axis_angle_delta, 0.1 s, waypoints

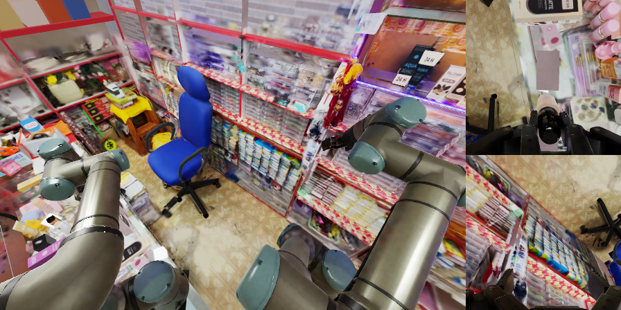R 372 -367 413, 49 -1 -87, 1 100 -1, 87. L 309 593 210, 0 -1 -100, -56 83 0, 28. Camera -128 65 925, 68 -4 -73, -5 -100 1

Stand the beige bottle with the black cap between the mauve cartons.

right gripper: 8.7
left position: 0.0 0.0 -3.0; rotation: 0.94 0.17 -0.30 0.3; gripper: 0.0
